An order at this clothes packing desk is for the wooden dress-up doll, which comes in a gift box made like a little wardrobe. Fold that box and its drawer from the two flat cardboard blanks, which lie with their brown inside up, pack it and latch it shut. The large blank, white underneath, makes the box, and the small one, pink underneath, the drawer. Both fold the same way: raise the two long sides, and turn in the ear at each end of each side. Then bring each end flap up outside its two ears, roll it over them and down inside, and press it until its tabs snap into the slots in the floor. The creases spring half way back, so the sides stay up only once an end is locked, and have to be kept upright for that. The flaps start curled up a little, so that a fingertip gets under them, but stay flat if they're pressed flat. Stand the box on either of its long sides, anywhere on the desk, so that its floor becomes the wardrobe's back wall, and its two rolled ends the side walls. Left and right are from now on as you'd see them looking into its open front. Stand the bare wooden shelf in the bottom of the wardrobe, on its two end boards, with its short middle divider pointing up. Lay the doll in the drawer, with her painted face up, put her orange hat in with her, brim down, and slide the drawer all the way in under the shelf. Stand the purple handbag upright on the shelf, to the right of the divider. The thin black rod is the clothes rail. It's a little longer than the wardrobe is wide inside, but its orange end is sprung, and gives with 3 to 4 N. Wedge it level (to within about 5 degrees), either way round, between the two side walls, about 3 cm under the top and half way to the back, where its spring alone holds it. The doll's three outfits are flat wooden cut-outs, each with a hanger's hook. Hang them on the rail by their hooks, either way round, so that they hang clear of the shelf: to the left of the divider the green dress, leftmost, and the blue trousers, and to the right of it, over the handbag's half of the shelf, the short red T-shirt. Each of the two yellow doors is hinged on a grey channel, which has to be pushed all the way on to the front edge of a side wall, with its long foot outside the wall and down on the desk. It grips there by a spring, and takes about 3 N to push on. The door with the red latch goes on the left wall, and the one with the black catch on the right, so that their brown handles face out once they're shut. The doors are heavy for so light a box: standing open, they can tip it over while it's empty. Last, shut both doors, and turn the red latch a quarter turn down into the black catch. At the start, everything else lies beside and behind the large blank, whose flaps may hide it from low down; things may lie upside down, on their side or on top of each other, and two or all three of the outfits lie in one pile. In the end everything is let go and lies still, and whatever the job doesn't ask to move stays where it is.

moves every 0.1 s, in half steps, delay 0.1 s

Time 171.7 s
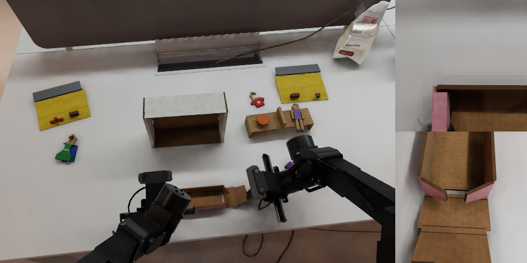C561 R530683305425565493488497599000 L472685301486584552599509512008

R463464501
R454472499
R452488499
R453500501
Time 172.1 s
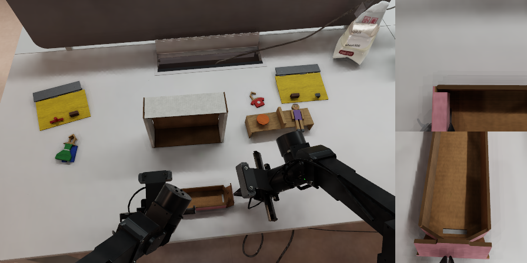C561 R522677304424565492488498599000 L472685301486584552599509512008

R479490507
R504476507501504496500
R529480509497498486500
R544488510494492477500
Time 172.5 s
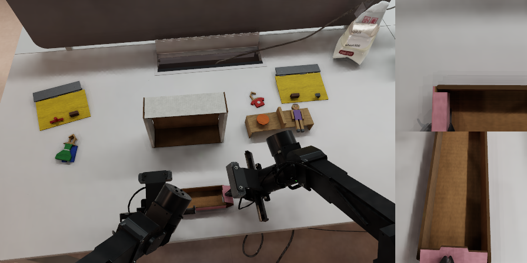C561 R518675304425565491488499599000 L472685301486584552599509512008

R549504504491488471500
R547512497489488472500
R538510495492490477500
R524506498468528477514
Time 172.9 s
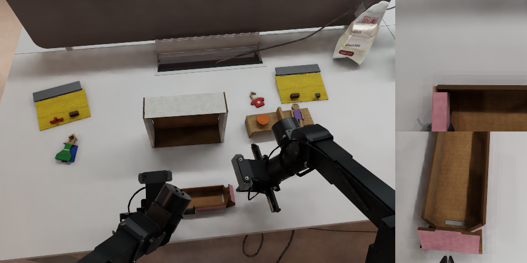C561 R525674305435574483482506598000 L472685301486584552599509512008

R512504499442564475508
R506504500425588473509
R507504502421596472500
R507504502421596472509
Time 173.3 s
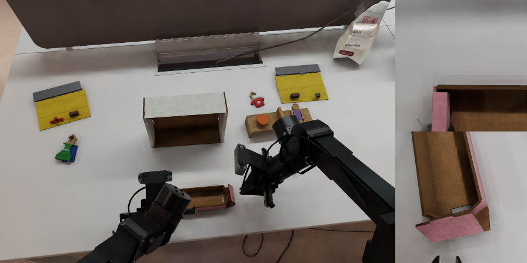C561 R527674305438576480520539590010 L472685301486584552599509512008

R505504505421596472507
R505504505421598472510
R505502505421598472507
R505510503450562480500
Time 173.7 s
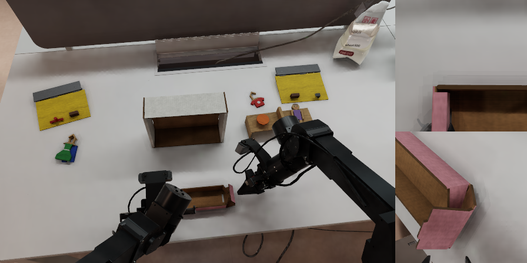C561 R527674305438576479568565535022 L472685301486584552599509512008

R507516502479528489500
R507520504495508495500
R506522507
R504520507
